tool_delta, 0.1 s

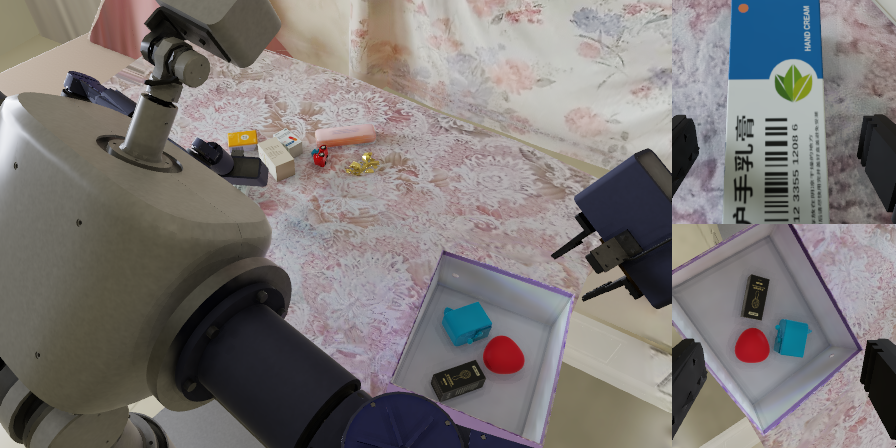R 290 552 392, -44 89 11, -49 -34 80, 53. L -229 921 921, 6 84 54, 99 0 -11, 56. Camera 946, -1 76 65, 100 1 0

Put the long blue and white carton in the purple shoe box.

R500500500500500500501 L499500504500500500495
